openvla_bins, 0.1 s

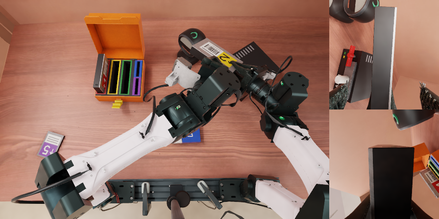R 209 -132 622, -62 -68 40, -28 66 70, 27. L 128 -114 567, 29 -65 71, 29 -64 -71, 72. Camera 787, -2 -31 -95

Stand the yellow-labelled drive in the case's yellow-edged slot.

128 128 128 128 128 128 0 128 128 129 128 128 128 202
